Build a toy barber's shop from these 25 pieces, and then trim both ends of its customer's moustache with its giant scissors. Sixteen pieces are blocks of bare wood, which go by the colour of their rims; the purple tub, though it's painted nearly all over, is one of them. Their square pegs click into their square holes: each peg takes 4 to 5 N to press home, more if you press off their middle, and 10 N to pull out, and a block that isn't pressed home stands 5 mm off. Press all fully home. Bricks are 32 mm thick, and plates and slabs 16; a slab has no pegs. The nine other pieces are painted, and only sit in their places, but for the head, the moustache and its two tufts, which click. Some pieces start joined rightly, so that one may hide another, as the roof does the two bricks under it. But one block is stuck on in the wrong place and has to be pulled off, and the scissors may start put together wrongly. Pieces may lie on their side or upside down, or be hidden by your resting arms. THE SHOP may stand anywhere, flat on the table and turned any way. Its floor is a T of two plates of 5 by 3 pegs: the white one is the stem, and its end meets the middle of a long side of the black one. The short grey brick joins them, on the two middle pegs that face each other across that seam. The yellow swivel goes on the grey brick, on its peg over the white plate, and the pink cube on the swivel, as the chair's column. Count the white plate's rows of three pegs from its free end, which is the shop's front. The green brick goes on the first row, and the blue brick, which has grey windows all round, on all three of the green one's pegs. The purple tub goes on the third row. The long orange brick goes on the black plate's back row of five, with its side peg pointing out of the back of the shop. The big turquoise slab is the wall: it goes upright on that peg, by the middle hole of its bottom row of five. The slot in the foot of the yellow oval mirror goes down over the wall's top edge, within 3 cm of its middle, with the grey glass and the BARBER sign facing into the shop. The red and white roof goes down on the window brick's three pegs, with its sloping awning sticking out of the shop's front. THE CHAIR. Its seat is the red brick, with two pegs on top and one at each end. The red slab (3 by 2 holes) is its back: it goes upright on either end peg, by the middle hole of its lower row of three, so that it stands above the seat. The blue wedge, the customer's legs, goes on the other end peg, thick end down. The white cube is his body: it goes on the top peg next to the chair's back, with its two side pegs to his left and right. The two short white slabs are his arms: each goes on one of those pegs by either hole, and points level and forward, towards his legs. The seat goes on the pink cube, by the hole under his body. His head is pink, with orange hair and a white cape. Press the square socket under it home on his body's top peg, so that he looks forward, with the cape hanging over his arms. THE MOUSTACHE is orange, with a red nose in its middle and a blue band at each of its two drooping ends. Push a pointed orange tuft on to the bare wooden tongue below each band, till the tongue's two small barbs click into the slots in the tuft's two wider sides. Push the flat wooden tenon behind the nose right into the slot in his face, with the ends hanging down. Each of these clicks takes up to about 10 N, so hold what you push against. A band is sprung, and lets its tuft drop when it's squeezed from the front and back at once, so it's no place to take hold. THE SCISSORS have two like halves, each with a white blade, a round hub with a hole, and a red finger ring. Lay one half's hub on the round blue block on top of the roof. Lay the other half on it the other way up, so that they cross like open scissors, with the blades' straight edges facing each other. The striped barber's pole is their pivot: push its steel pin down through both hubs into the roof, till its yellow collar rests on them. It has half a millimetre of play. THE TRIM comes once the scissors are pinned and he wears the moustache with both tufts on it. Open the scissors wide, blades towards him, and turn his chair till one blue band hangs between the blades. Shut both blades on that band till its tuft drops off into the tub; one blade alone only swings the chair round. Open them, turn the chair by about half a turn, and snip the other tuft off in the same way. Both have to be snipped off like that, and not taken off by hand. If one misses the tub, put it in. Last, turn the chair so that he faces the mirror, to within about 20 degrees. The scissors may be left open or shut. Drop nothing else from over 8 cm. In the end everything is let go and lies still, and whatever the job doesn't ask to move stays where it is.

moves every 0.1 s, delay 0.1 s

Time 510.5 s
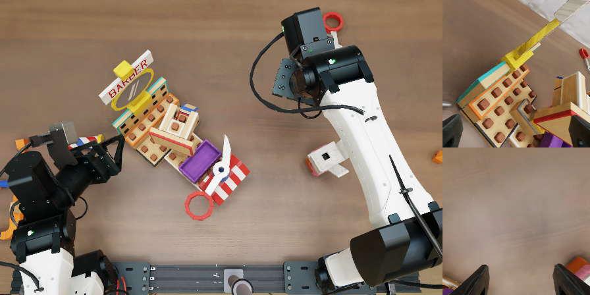C572 R542675340506591540596506472050 L446682313536547581582443497079

R520518543513489499500
R518519541513489499500
R519519543514489499500
R520518544515489499500
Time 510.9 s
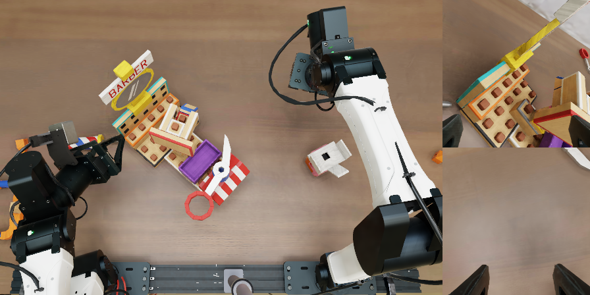C572 R551682349505589546598505479050 L446682313536547581582443497079

R519517543515489499500
R520517543515490499500
R520517543515490499500
R520516541515490499500
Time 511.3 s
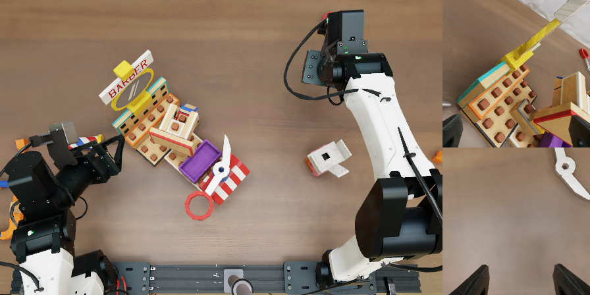C572 R559689358504585552599505486050 L446682313536547581582443497079

R521516541515490498500
R521516541514490498500
R520515540514490498500
R521514541514490498500
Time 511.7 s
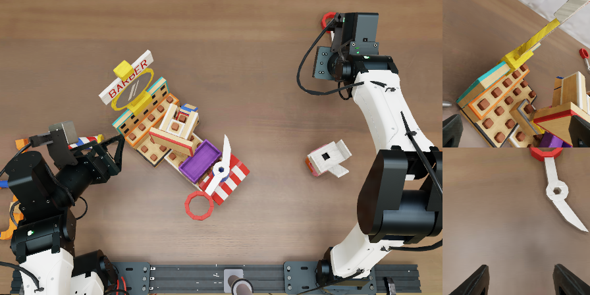C572 R567697367502582558600504491050 L446682313536547581582443497079

R522511542516490498500
R521506543516491498500
R521505544517491498500
R519502543517491497500
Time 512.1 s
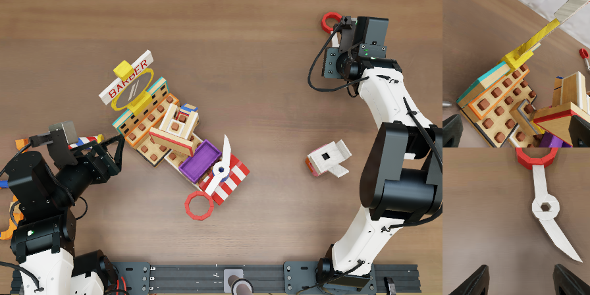C572 R575707374500579561600503497050 L446682313536547581582443497079

R517501537515491498500
R513500533514492498500
R510497531513493498500
R507495529513494499500
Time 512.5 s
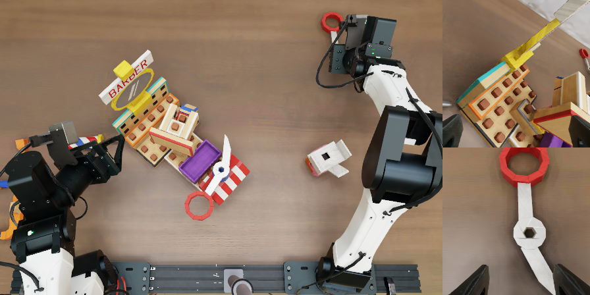C572 R580712381498576565600501501050 L446682313536547581582443497079

R506494526512494499500
R506492521510495499500
R504492519509496499500
R501492519509497499500
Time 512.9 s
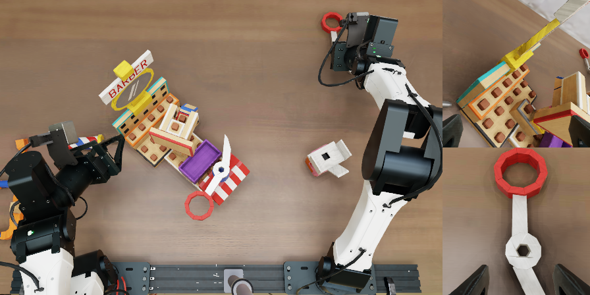C572 R582715385497573568600500505050 L446682313536547581582443497079

R499495518508497500500
R498497518508497500500
R498497518508497500500
R498494517508497500500
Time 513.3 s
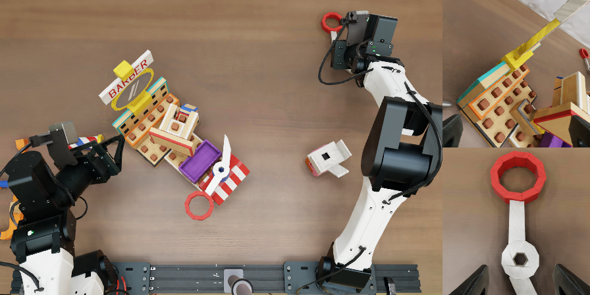C572 R582716387497573569600500505050 L446682313536547581582443497079

R498491515508497500500
R499489514508498500500
R499489513508498500500
R499489513507498500500
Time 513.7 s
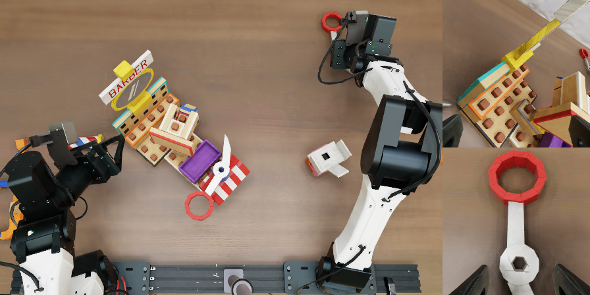C572 R583717388497573569600500505050 L446682313536547581582443497079

R499489513507498500500
R499490512507498500500
R498493510507498500500
R498494509506498500500
R498494509506498500500
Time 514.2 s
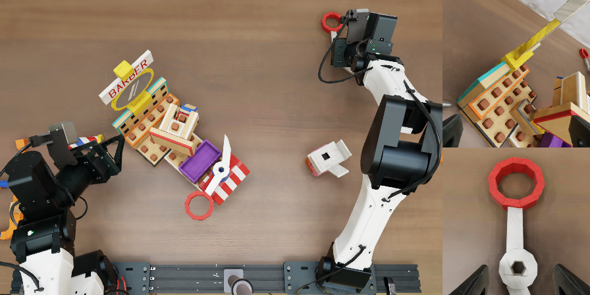C572 R583716389497572570600500505050 L446682313536547581582443497079

R498494509506498500500
R498494509506498500500
R498494509506498500500
R498495508506498500500
R498496506504498500500
R498499503
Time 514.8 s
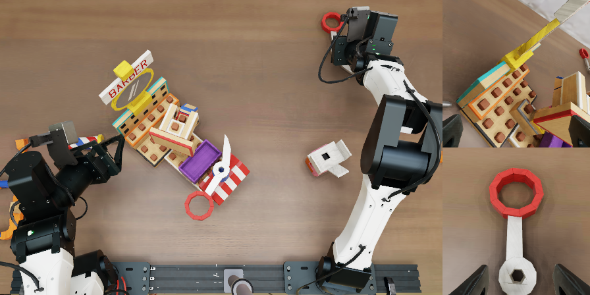C572 R583714391497569572600499505050 L446682313536547581582443497079

R499501501
R499501501
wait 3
R498506508502498499500
R497510514502498499500
R497509515
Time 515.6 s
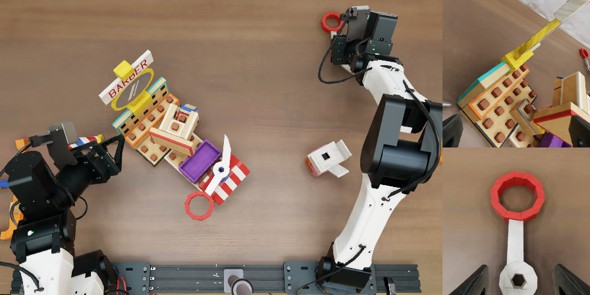C572 R583715392496568573600499506050 L446682313536547581582443497079

R496507515
R497502514
R499500514
R500502512
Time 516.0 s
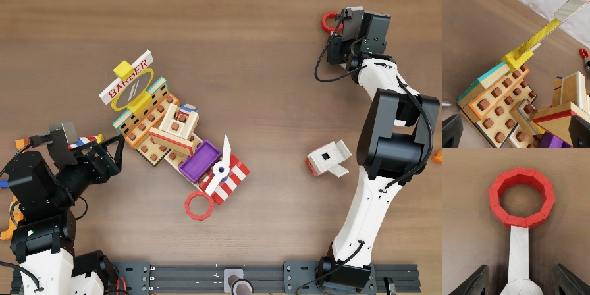C572 R582720396495568573600499508050 L446682313536547581582443497079

R500501509
R500502508
R499501508501501499500
R499502509
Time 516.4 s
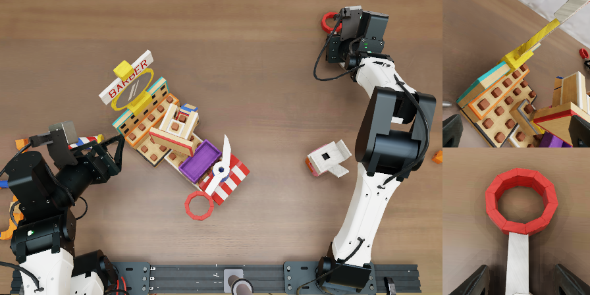C572 R582722398495568573600499508050 L446682313536547581582443497079

R499501508
R500499506
R502499504
R502499503
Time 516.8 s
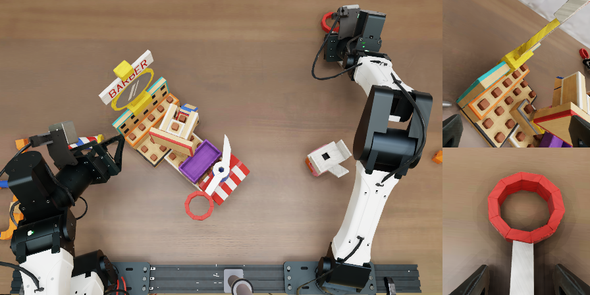C572 R581723399495568573600499509050 L446682313536547581582443497079

R502499502
R502499502
R502499502
R502499502
R502499502
R502499502
R502499502
R501499502
hold
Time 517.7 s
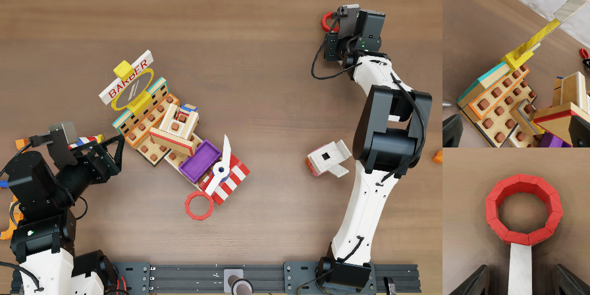C572 R581723400496568573600498508050 L446682313536547581582443497079

hold
hold
hold
hold
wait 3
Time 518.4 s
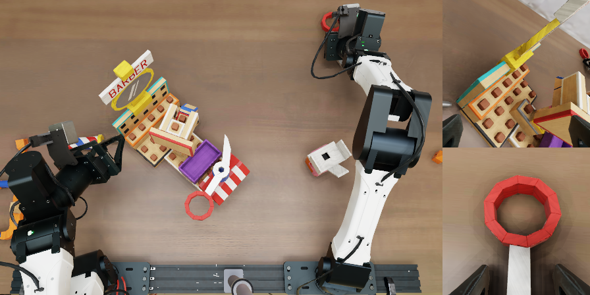C572 R581723400496568574600498507050 L446682313536547581582443497079

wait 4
R502498500499500501500
R504497500
R504497500
R503499498499500502500
R501502496
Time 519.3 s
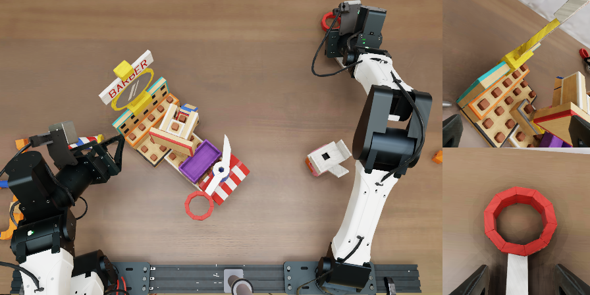C572 R582721401496567574600498507050 L446682313536547581582443497079

R500503496498499502500
R500505495
R500507494
R500506495
R500506495
R500506495
R500506495
R500506495
R501506495
R501506495
R502507495
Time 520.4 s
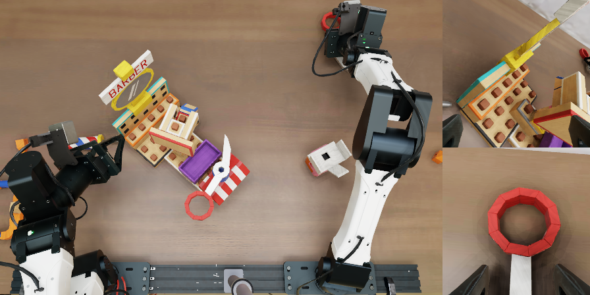C572 R581721401495567574600499508050 L446682313536547581582443497079

R502505496
R501504497
R501504497
R501504497
R501504497
R501503497
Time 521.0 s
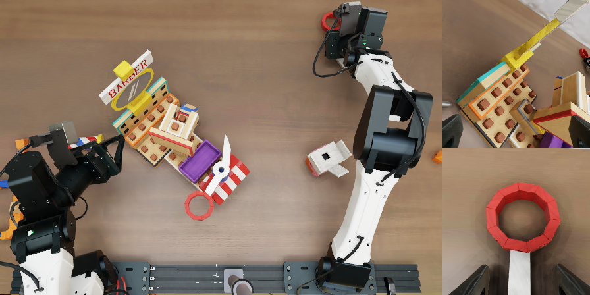C572 R581722401494567574600500508050 L446682313536547581582443497079

R501502498
hold
hold
hold
R500500500500500499460
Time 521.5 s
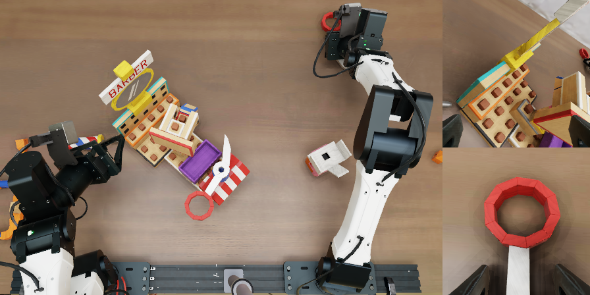C572 R581722400494568573600500508050 L446682313536547581582443497079

R500500500500500499460
R500500500500500499468
R500500500500500499484
R500500500500500499485
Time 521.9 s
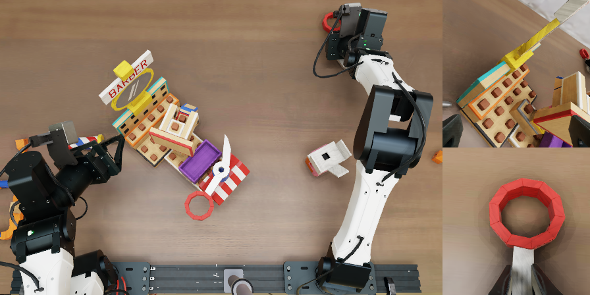C572 R581722400494568573600500508016 L446682313536547581582443497079

R500500500500500499485
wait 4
R500485500 L510497504503502499472
R500470501 L520493507507503498472
R500463501501500499490 L523492509508503498484
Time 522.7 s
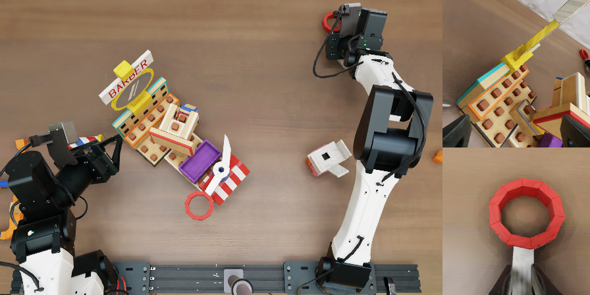C572 R581722400494568573600500508016 L447682314537546581582443495060

R489457493500499505490 L527486508510502495500
R478451488501497511490 L528476509513499494500
R475449488503497514490 L526475508513499493500
R470438491508498519490 L530468507514498489500
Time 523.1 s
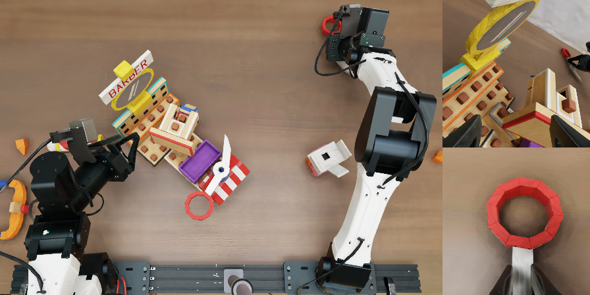C572 R580721396493572569600502508015 L456680315543539581580441486051

R466430494512498522490 L533464506514498485500
R462429491511499525490 L536464505514499482500
R460427491512499526490 L534465507513499480500
R467435496511499521490 L519473509509496483500
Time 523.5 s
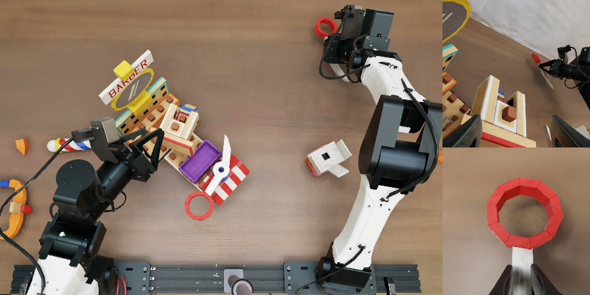C572 R572712389479569569597523507015 L471671315553522582570434472051

R466437494511498522490 L520472510509497482500
R465437490510498524490 L523468510510498480500
R462436484509498526490 L529465507511501477500
R460431484509498527490 L529463505511502476500
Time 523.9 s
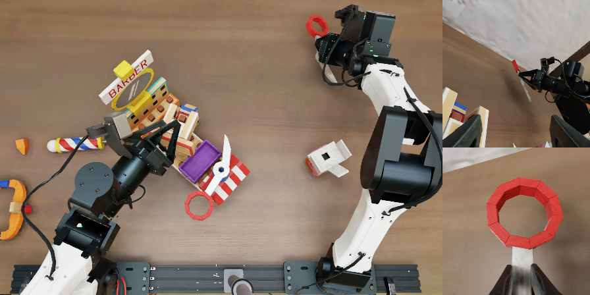C572 R563704384466563570591542506015 L481666317557510582559426468051

R467436492511498521490 L518467503510500480500
R467437492510498521490 L517466500510501479500
R467439489510498523490 L518468497509502478500
R472445490509498520490 L516475497507502482500
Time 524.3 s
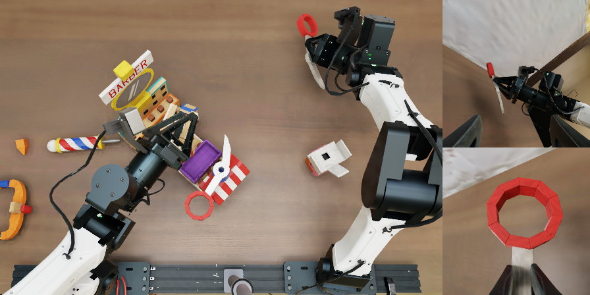C572 R555695378455555571581559506015 L489660318560495580544419462051

R470441488509498521490 L514477494506502482500
R468437487510498522490 L512476493506502482500
R471441488510497519490 L510481493504502485500
R469439487510497520490 L510484495503503486500
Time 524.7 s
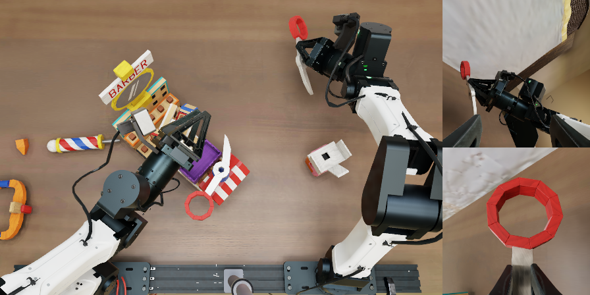C572 R547689373447546571568573503015 L495655317562483577530415457051

R469437486511497521490 L510483497503503486500
R473443487510498518490 L509487498503502489500
R471440485510498520490 L509485503503501491500
R470437484510498522490 L507480508503500493500
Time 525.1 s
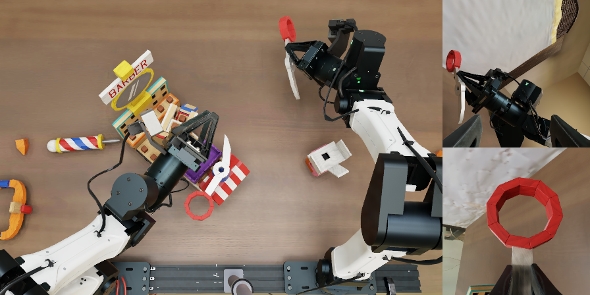C572 R540682368440537571555584503015 L499655316562478575522413456051

R474442485510498519490 L506481509503500494500
R474440485510499521490 L504485505503500496500
R474438485510502522490 L501491502502500497500
R470436480509502525490 L501493500
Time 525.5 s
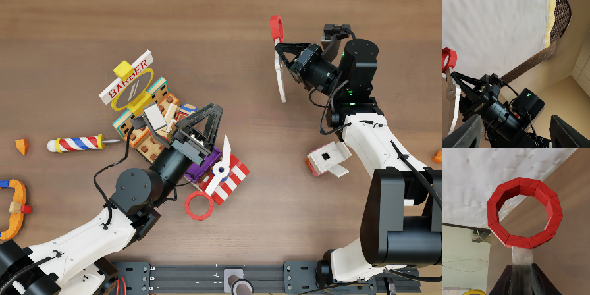C572 R533676364436528572542591502015 L501652318561475575519413455051

R468433479510502527490 L500493500
R478438486511502521490 L500493501
R480438486511503522490 L500494501
R480438485510503523490 L501494501
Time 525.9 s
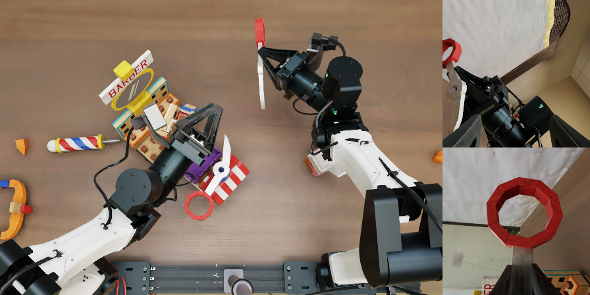C572 R523669357432514572520598500015 L501651318561474575519413454051

R483444485510502520490 L501494500
R483443485510501520490 L501494501
R487444487510503519490 L500494501
R489447487510503518490 L500494501
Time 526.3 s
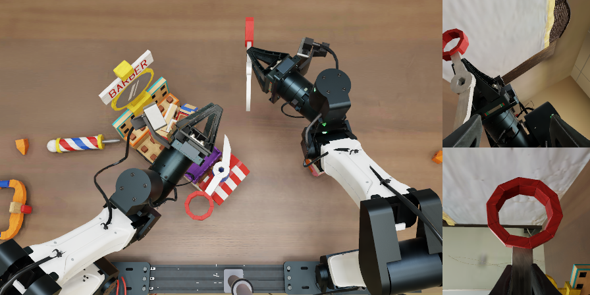C572 R516663353432504573504600498015 L501651318561474575519413454051

R488448485510502516490 L500494501
R492450487511502515490 L501494500
R495452488511502513490 L501494500
R496454489511502512490 L501494500
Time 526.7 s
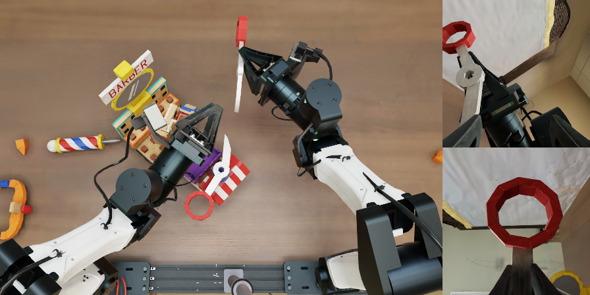C572 R512658350433497574493600498015 L501651318561474575519413454051

R498457490510502510490 L500494501
R498457490511501510490 L500494501
R498458489511501510490 L500494501
R497458488511501510490 L501495501
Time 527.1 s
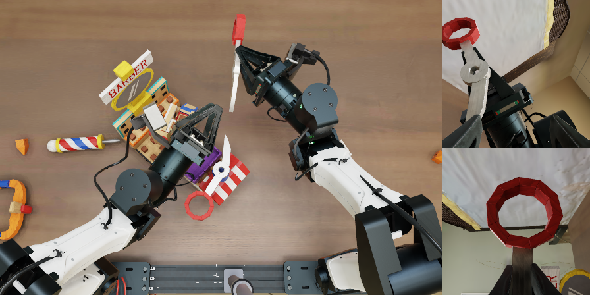C572 R510656350434493575487599498015 L501651318561474574518413454051

R497459488510501509490 L501495501
R499460489510501508490 L500495501
R501461491511501507490 L500495501
R502464492511500506490 L500495501
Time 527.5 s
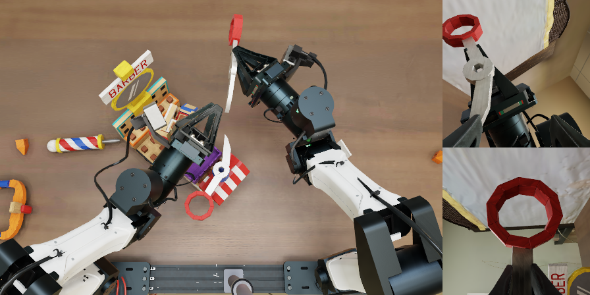C572 R509654349435491576484599498015 L501651318561474574518413454051

R501465492510500506490 L501495500
R501466492510500506490 L501495500
R501467492510500505490 L501495500
R501467492510500505490 L500495501
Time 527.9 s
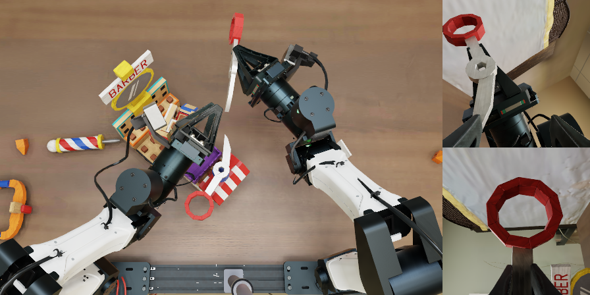C572 R509654349436490576483599499015 L501651318561474574518413454051

R501467492510500505490 L500495501
R501467492510500505490 L500495501
R501467492510500505490 L500497501
R501467492510500505490 L500497500
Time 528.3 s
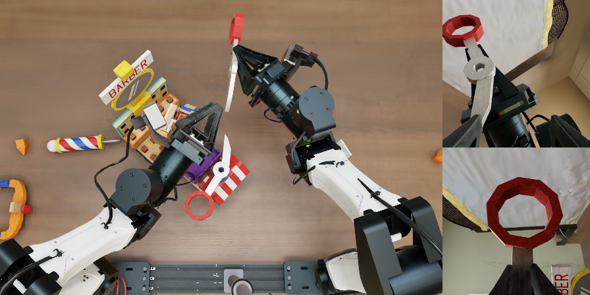C572 R509653349436489576483599499015 L501651318561473574518413454051

R501470492509500505490 L500497500
R501477494507500503490 L501497500
R501487498504500502490 L500497501
R500495500 L500497501
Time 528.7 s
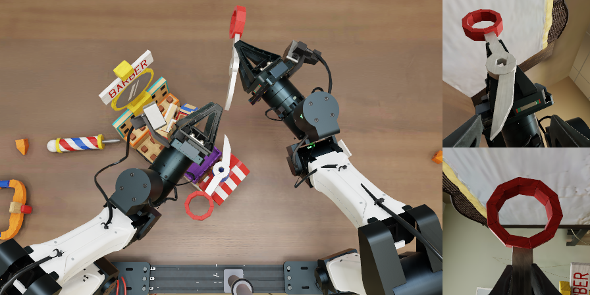C572 R509646346436482575479598507015 L501651318561473574518413454051

R500497501 L500497501
R500497501 L501497500
R500498501 L501497500
R500498501 L500497501
R500498501 L500497501
R500498501 L500497501
R500498501 L501497500
R500498501 L500497500
R500498501 L500497501
R500498501 L500497501
R500498501 L507502509497500502500
R500498501 L513506516495500504500
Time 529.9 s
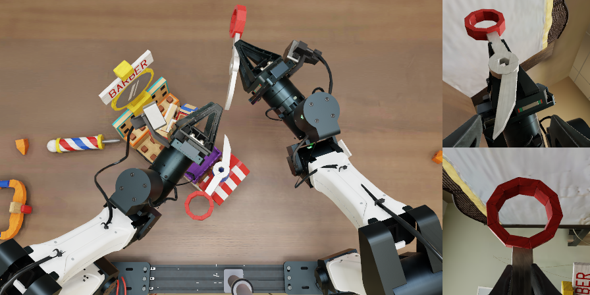C572 R509646346436481575479597507015 L501650319561473574518413454051

R500498501 L513508516495500504500
R500498501 L513509516495500504500
R500498501 L512507515496500503500
L512502514497500502500
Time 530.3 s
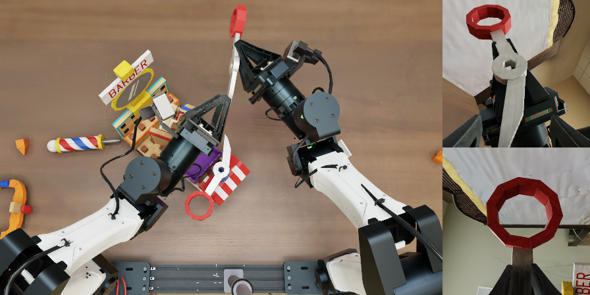C572 R509646346436481574479597507015 L505651323562476575520412456051

L511501513
L509502511
L506504508
L504504505
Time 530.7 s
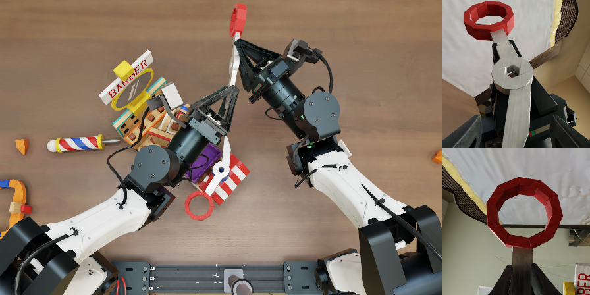C572 R509645346436480574479597508015 L508650327562477575520412457051

L502504503
L500497501501500499500
L499490499503500497500
L499490499503500497500
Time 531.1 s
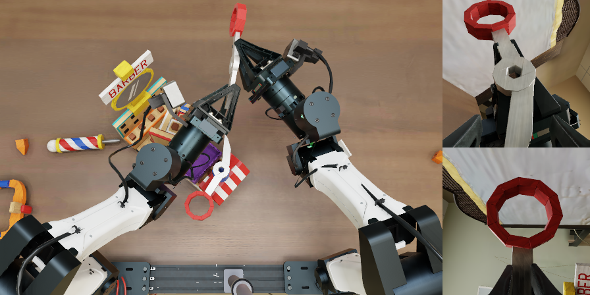C572 R509645346436480574479597508015 L508650327562477575520412457051

L499492500502500497500
L500494500
L500496501
L500496501
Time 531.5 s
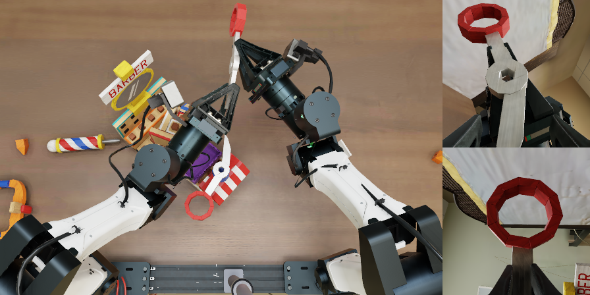C572 R509645346436480574479597508015 L508649327562475575519412455051

L500497501
L500497501
L500497501
L500497501
L500497501
L500497501
L500497501
L500497501
L500497501
L500498501
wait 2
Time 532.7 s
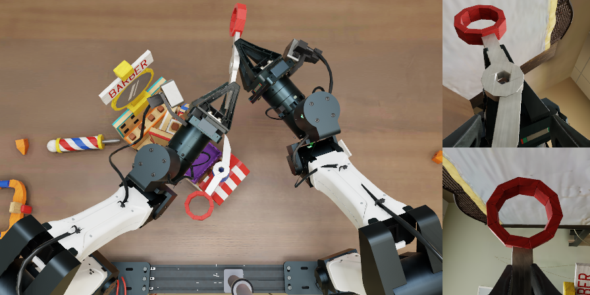C572 R509645346436480574479597508015 L508648327561474575518412455051

hold
L500501500500500500460
L500500500500500500460
L500500500500500500468
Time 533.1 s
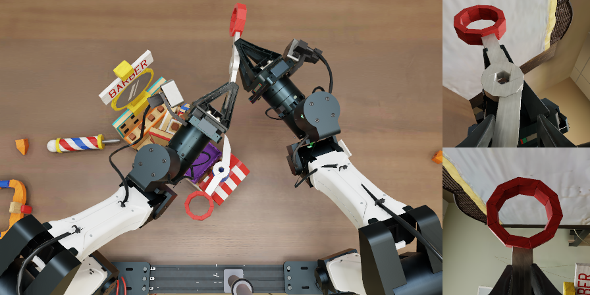C572 R509645346436480574478597507015 L508648327561474575518413455025

L500498498500501499483
L500498498500501499484
L500498499500501499484
L500498498
L501498498
L501498498
L501498498
L500498498
L501498498
L500498499
L500498498
L500498499
L501498498
L500498498
L500498498
L500498499
R500502500500500499524 L500499499
